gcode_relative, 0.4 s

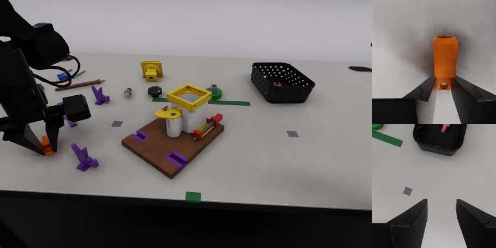R 274 -346 213, 41 14 -90, 33 -94 0, 34. L 171 278 17, -1 -1 -100, 52 -85 0, 19. Camera -110 -2 301, 80 2 -60, 4 -100 2

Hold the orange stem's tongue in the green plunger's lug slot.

T1 G91 G1 X4.1 Y8.1 Z-1.5 A2.1 B-0.9 C2.4 S31.8
T2 G91 G1 X0.9 Y-0.3 Z12.9 A-0.1 B-0.3 C0.1 S1.3
